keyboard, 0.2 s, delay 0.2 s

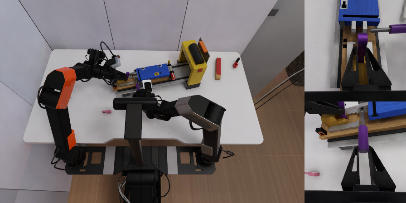R -49 797 464, -33 50 80, 94 26 23, 16. L -120 793 551, 81 55 19, 25 -3 -97, 12. Camera 896, 2 89 46, 100 -2 0

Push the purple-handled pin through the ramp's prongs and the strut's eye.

R> x16 L> d3 f2 w1 k1 j6 x4
